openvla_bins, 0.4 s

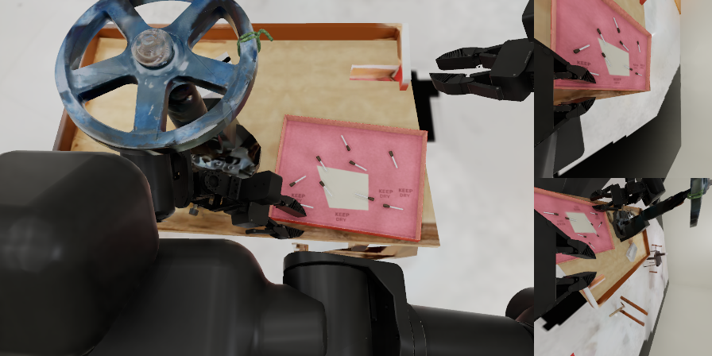R 303 -185 738, -67 -16 72, 49 -83 27, 28. L 61 91 859, 75 34 56, -16 93 -34, 30. Camera 854, -7 -35 -93

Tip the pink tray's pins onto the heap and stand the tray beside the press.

128 128 128 128 128 128 78 130 124 126 131 131 127 0
